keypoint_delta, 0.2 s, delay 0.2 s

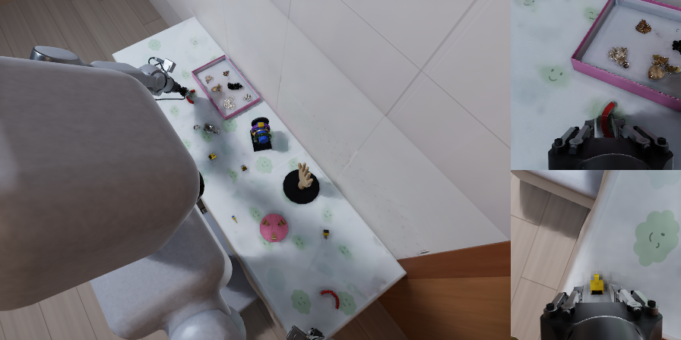R 174 1091 -174, 2 100 -1, 55 0 84, 36. L -318 1091 842, 25 86 44, 86 0 -51, 25. Camera 1105, 0 93 38, 100 0 0

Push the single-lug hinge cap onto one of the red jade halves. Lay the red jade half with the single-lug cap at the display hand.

R500500500520500530480500470 L501500501479500512522500487
